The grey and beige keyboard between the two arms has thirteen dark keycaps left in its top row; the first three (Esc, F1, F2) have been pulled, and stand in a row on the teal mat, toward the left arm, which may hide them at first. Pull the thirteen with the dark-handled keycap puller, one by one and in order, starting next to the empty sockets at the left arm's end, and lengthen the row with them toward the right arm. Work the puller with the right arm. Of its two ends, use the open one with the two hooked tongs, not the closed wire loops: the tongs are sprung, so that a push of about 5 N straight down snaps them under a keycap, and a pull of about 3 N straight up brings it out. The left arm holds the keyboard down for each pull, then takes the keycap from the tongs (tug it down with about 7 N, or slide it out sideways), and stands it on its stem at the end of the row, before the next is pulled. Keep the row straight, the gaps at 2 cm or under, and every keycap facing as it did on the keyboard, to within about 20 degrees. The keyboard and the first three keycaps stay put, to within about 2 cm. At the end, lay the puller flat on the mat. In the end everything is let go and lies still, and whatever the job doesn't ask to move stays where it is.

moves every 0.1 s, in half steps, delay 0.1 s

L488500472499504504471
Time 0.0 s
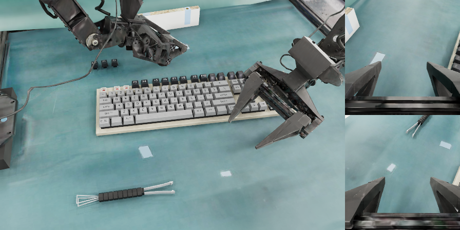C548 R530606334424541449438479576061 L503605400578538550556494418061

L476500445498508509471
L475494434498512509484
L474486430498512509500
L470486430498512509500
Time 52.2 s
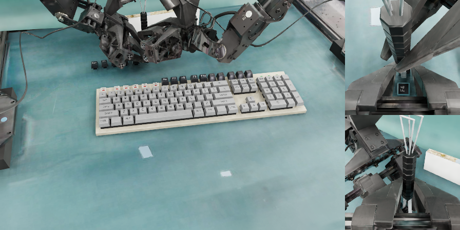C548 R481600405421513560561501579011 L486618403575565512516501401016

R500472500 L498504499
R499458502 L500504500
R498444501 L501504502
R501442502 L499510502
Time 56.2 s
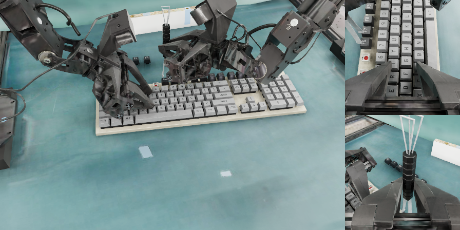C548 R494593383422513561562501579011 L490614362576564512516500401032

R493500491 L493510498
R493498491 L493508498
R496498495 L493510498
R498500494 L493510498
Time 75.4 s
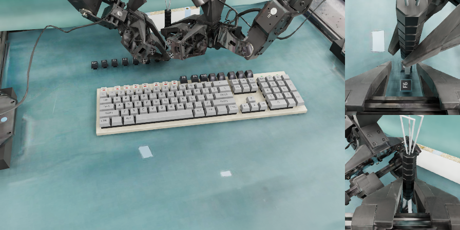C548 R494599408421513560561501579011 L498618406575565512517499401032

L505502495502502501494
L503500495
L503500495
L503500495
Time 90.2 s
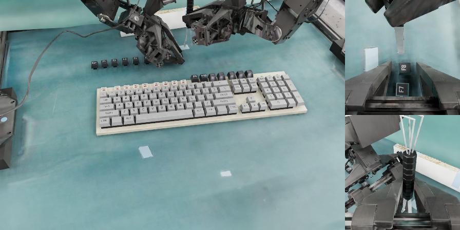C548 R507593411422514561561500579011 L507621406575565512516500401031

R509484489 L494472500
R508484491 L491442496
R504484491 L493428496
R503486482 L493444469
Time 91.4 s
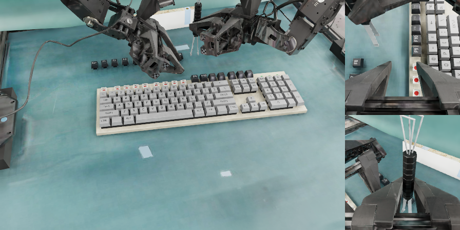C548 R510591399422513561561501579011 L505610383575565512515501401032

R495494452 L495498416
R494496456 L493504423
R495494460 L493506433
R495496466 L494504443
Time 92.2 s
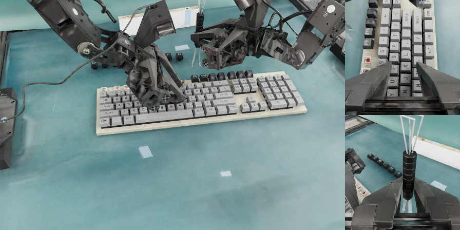C548 R510591389422514561562501578011 L505611365575565513516501401032

R496500470 L493514496
R494498479 L493516496
R494498485 L491518496
R495502489 L491522498
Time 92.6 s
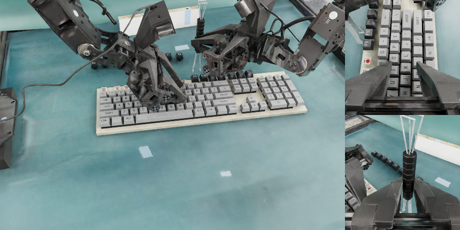C548 R510592386422514561562501579011 L506612365576564513516501401032

R493504491 L489526499
R493506491 L490526501
R493500490 L490518501
R493498490 L489514499
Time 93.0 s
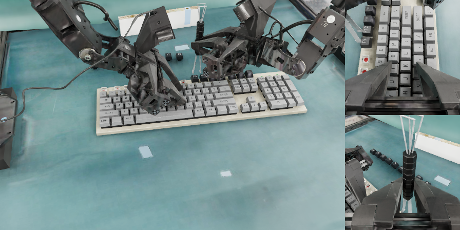C548 R511593386422514561562500578011 L506614365576564513516501401032

R493496490 L489510499
R493494490 L491510498
R495494491 L491510498
R495496491 L491510498
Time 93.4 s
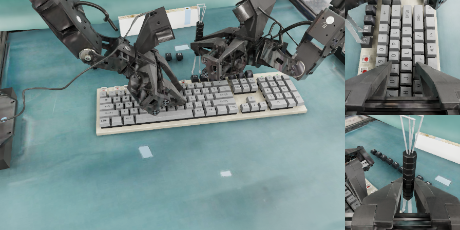C548 R510593386422514561562500579011 L505614365576564513516501401032

R498498494 L491510498
R499498496 L491508498
L493508498
L494508500
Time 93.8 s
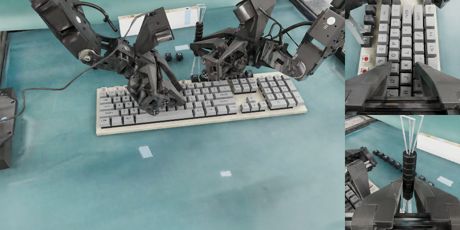C548 R510593385422513561561501579011 L505614365576564513516501401032

L494508500
L496506499
R500504500 L496508499
R500510500 L496508499
R500514500 L496506499
R500516500 L496508499
R500520500 L495508497
R498524501 L496508499
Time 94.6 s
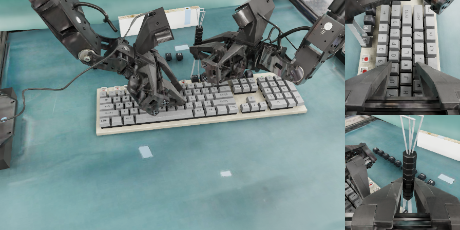C548 R510595384422513561561501579011 L505614365576563513516501401032

R501532502 L496506499
R502534501 L496508499
R502520501 L495508497
R502512501 L494508500
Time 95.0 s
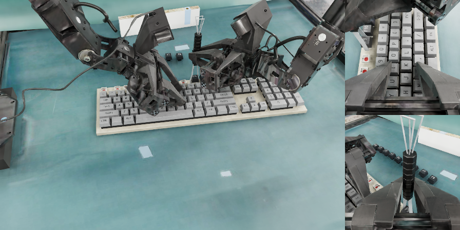C548 R509599384421512561561501579011 L505614365576563513516501401032

R503496503 L496506499
R503478503 L496506499
R503460503 L496506499
R503442503 L496506499
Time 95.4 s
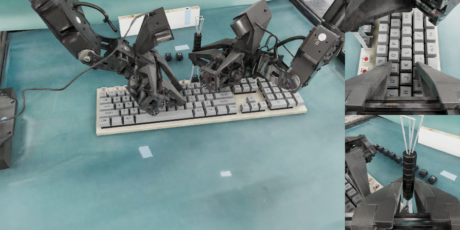C548 R509598384421513561561500579011 L505614365576563513516501401032

R503442510 L495496497
R503454518 L494486500
R507476538 L495466504
R506492557 L500444508
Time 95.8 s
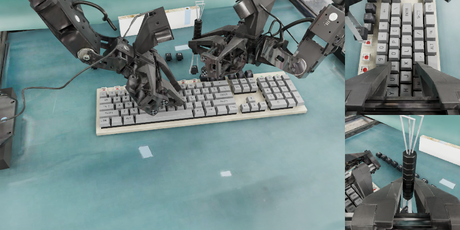C548 R509591384421513560560501580011 L504614365575565512516501401032

R507500567 L509448539
R506502565 L517458566502502493500
R505500553 L519468580502500493500
R505504548 L520472586504502493500
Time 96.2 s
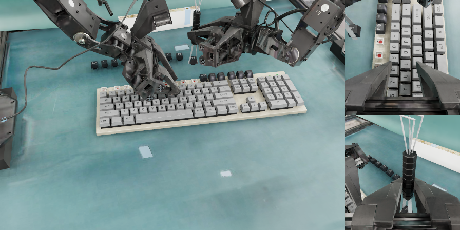C548 R509592393421513560561501579011 L503610371573567511516499401032

R505508546 L522480583505504495500
R505512546 L524480583505504495500
R505518548 L522486583505502495500
R505526546 L521494581505502495500
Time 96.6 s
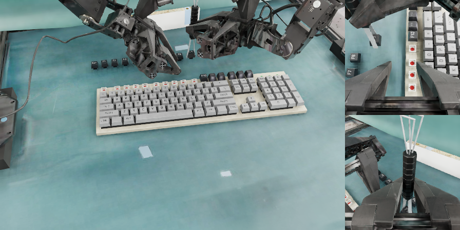C548 R508592400421512560561502580011 L503610385573567512516499401032

R506530542 L521496575503502495500
R507526533 L520492555503500495500
R508522529 L520490546502500493500
R509522524 L520490540502500493500
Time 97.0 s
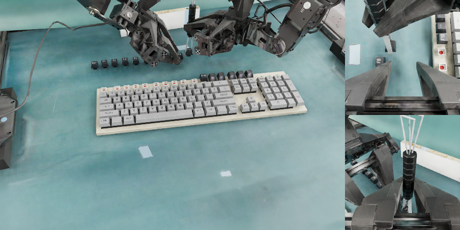C548 R507595405421512560560503580011 L504613396573567512516500401032

R509522524 L518490543502500493500
R509520523 L517486539502500493500
R510518522 L518486532502500493500
R511518518 L518484526503500495500
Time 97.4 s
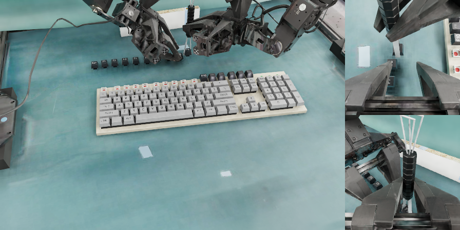C548 R507597407421512560560502580011 L504615401573567511515499401032

R511516518 L518482526503498495500
R511514518 L518484526503498495500
R512514520 L516482529502498493500
R511514518 L515482525502500493500
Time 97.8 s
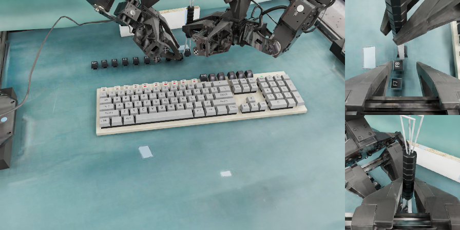C548 R507598408420512559560502580011 L505616404573567511515499401032

R511514516 L516478518502500493500
R512510511 L516478512502498493500
R512508513 L517476510503498495500
R512508511 L517476510505500495500
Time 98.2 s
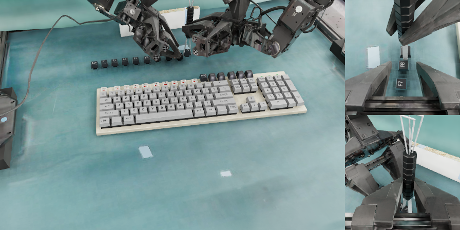C548 R507598409420512559560502580011 L505616406573567511516499401032

R512508511 L517476510505500495500
R509506510 L514480506503500495500
R506504507 L509486504
R503504503 L506488500
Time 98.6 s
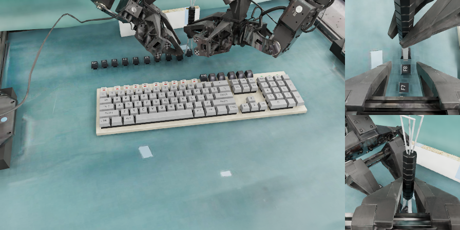C548 R508599410421513560561501580011 L506615407574566512516500401032

L506490498
L504490501
L502490501
L502492501
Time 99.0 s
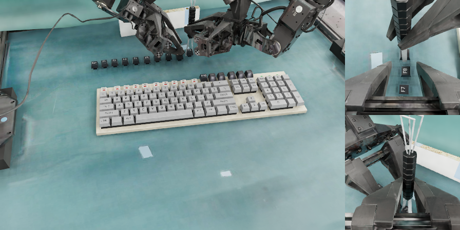C548 R508599410421513560561501579011 L506614407574566512516500401032

hold
hold
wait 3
L515512502
L530524504
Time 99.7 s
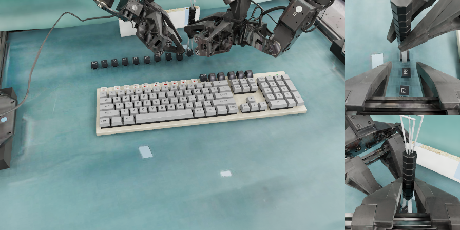C548 R508599410421513560561501579011 L507613407575565512516500401032

L534536503
L529546500
L517538501
L509532502
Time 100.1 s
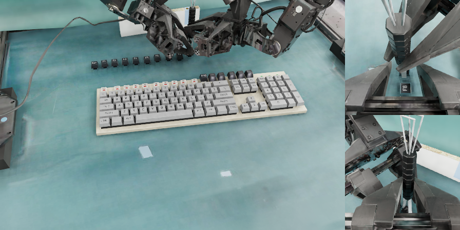C548 R508599410421513560561501579011 L513615408576564512516500401032

L501524502499500504494
L496524501499500504494
L495522497
L496522499
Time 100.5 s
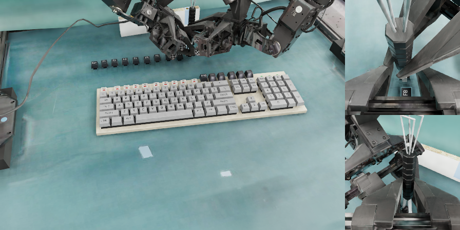C548 R508599410421513560561501579011 L514616408576564513516500401027

L495522497
L496520499
L495516497499500502482
L498510499499500502482
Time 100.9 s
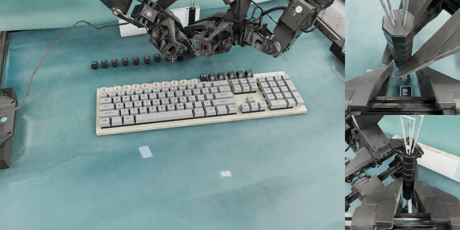C548 R508599410421513560561501579011 L514618408575565512516500401022

L498504499500500500491
L498504499500500500494
L498504501498498501494
L496504499498500501494
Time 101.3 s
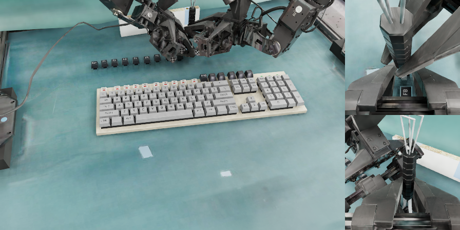C548 R508600410421513560561501579011 L514618408575565513516501401015

R500484500 L498506499
R500472500 L498506499
R500460500 L498506499
R498446501 L498506499
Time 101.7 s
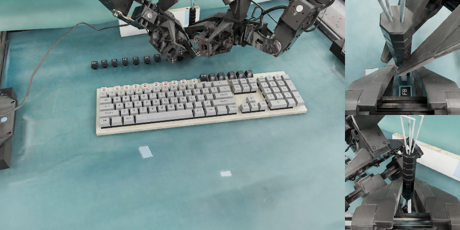C548 R509600410422515560561500579011 L514619408575565512516500401015

R500444500500500506490 L496512501
R502456501 L497510503
R520472505 L499506504
R533480507 L497506505
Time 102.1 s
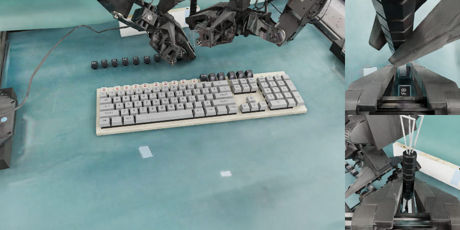C548 R509593410421514560561501579011 L514620407575565512516500401015

R526484503 L497508505
R515486500 L497508505
R510486497 L497508503501500502518
R511486495 L497510503501498502518
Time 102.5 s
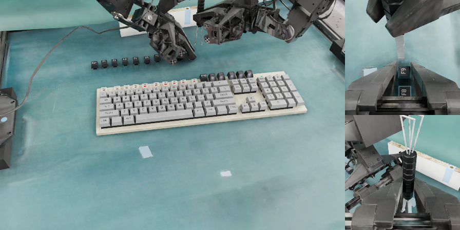C548 R513592412422514561561500579011 L514620408575565512516499401018

R510486493 L497504505502498501511
R510488491 L499500504
R509488493 L496470499
R507488494 L493438496
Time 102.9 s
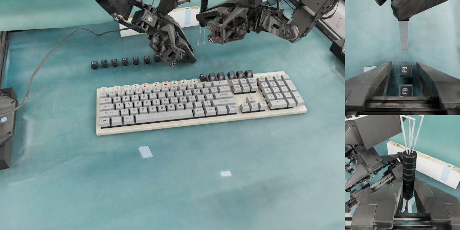C548 R515592411422514561561500579011 L514621408575565512516500401032

R505488496 L495426495
R504490484 L496438470
R501490473 L494458441
R498490463 L496468422
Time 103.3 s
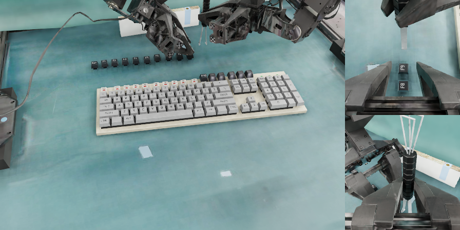C548 R516592410422514561562500579011 L512614405574566513517500402032

R494488458 L500474413
R494488456 L498478413501502496500
R491490453 L495480418
R491492453 L493482417
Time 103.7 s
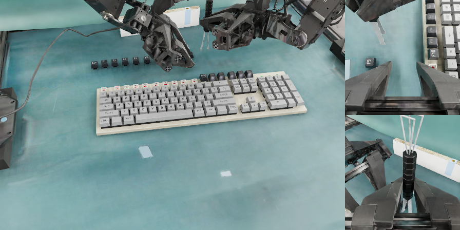C548 R516591404422514561561501579011 L511612391574566512515501401032

R491494453 L493484417
R491496453 L493484417
R493496452 L493490419
R492498457 L493496425
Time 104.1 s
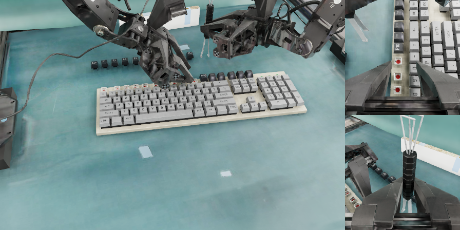C548 R516591396422513561561501579011 L510611376575566512515501401032

R493498460 L492500436
R493498467 L495498447
R493498477 L497494468
R493500475 L498496486
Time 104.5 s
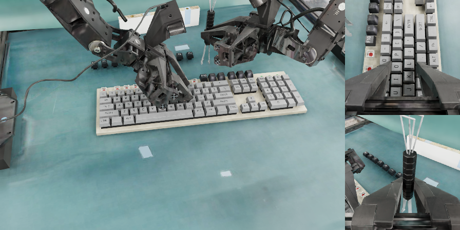C548 R516591391422513561561501579011 L509612366574566512515501401032

R492502471 L501498498
R493502469 L499502498
R492502471 L499506498
R493500481 L497508497
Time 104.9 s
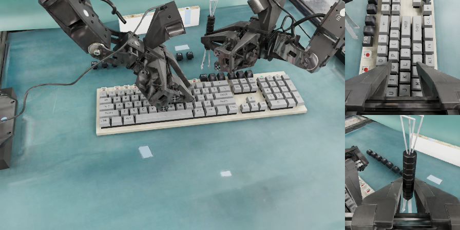C548 R516591387422513561562501579011 L509612365575565513516500401032

R494502487 L496514499
R493504491 L496518499
R493508491 L494522500
R493508491 L494520502
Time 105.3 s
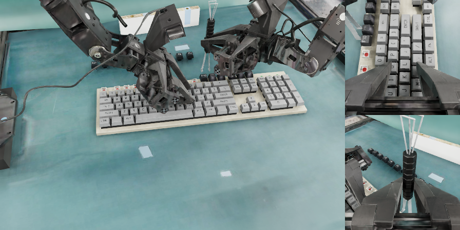C548 R516593387422513561562501579011 L509614365575564512516500401032

R493502491 L494514502
R493496491 L493512504
R493496491 L492510502
R493496491 L492510502
